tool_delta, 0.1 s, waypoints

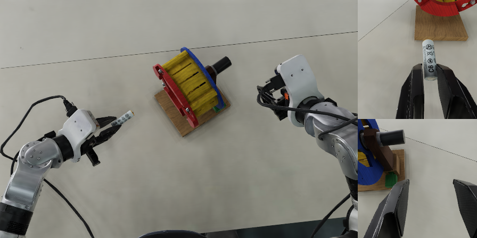R 171 767 273, -38 65 66, 87 0 50, 44. L -128 852 219, 74 44 51, 57 -1 -82, 13. Camera 919, 0 97 26, 100 0 0

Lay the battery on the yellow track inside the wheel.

R500500500500501499501 L542531541499506500487
